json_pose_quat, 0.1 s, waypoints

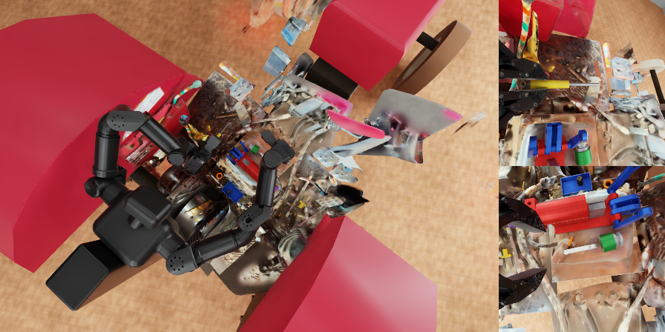R 588 -246 241, -7 -1 -100, 98 -18 -6, 65. L 452 70 253, 54 25 -81, 4 -96 -27, 16. Camera 324 -289 1586, 12 10 -99, 66 -76 0
{"right": {"position": [0.588, -0.246, 0.241], "rotation": [0.018, -0.769, -0.638, 0.028], "gripper": 0.065}, "left": {"position": [0.452, 0.070, 0.253], "rotation": [0.135, -0.950, 0.019, -0.281], "gripper": 0.016}}

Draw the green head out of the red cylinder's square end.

{"right": {"position": [0.587, -0.245, 0.241], "rotation": [0.020, -0.768, -0.639, 0.028], "gripper": 0.066}, "left": {"position": [0.451, 0.085, 0.220], "rotation": [0.137, -0.952, -0.017, -0.274], "gripper": 0.000}}
